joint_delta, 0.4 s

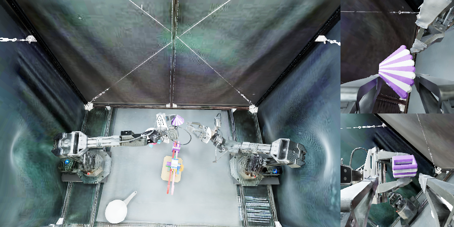R joints -23 -14 57 2 -63 51, 158 -85 327, 39 86 32, 66 -2 -75, 60. L joints 8 -2 9 62 35 -24, 188 -22 325, 61 -70 -39, -70 -23 -68, 44. Camera -219 16 1240, 44 -1 -90, 1 -100 1

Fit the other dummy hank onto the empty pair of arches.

R504552477502460476501 L503495497503500495456
